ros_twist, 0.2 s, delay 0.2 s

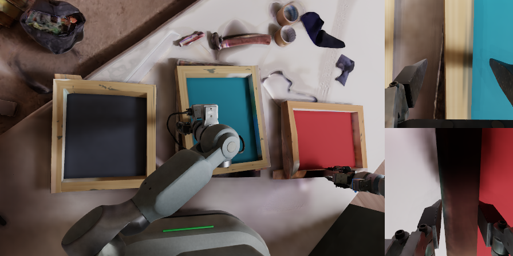R 164 -700 32, 7 0 -100, 100 0 7, 35. L 374 -31 86, 25 3 -97, 12 -99 0, 70. Camera 294 198 940, 7 -28 -96, 0 -96 28

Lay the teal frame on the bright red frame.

right_twist: {linear: {x: 0.000, y: 0.000, z: 0.000}, angular: {x: 0.00, y: 0.00, z: 0.00}}
right_gripper: {position: 0.000}
left_twist: {linear: {x: -0.003, y: 0.002, z: -0.036}, angular: {x: 0.00, y: 0.00, z: 0.01}}
left_gripper: {position: 0.070}
